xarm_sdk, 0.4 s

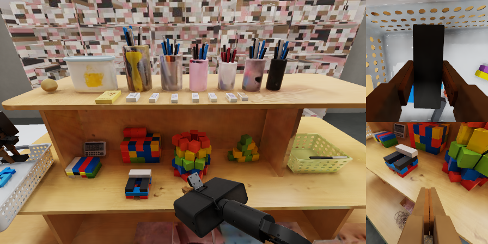R 475 1 95, 71 52 -47, 59 -81 0, 0. L 601 602 104, 4 -28 -96, -99 -16 0, 23. Base. Camera 132 -3 482, 89 3 -45, 3 -100 -1
right.set_servo_cartesian([475.3, 0.9, 95.2, 179.5, -61.9, 36.6])
right.set_gripper_position(0)
left.set_servo_cartesian([600.6, 602.3, 104.2, 179.8, -16.2, -80.5])
left.set_gripper_position(275)
base.move(0.0, 0.0, 0.0)

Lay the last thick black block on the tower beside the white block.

right.set_servo_cartesian([475.3, 0.9, 95.1, 179.6, -61.8, 36.5])
left.set_servo_cartesian([590.0, 590.6, 104.8, 182.1, -15.9, -81.4])
left.set_gripper_position(212)
